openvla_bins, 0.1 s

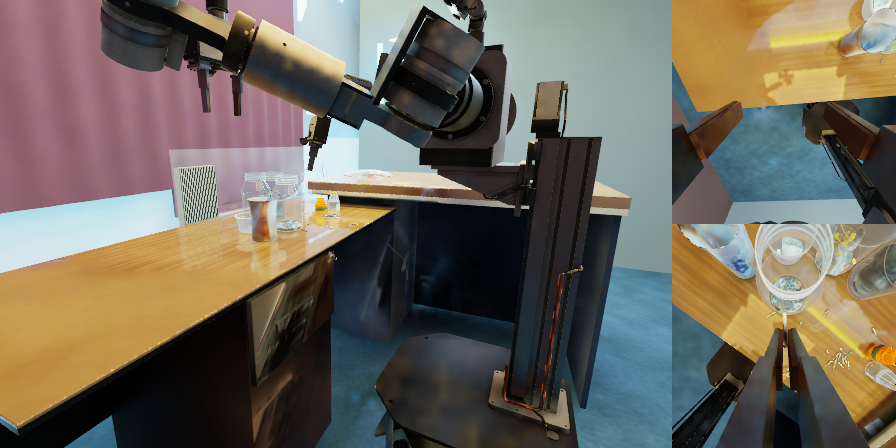R -85 -190 1169, -23 96 16, -22 -21 95, 4. L -239 -245 736, -2 97 22, 53 -18 83, 74. Camera 290, 0 -97 -23

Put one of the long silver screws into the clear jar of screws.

124 128 127 125 141 132 0 128 128 128 128 128 128 255
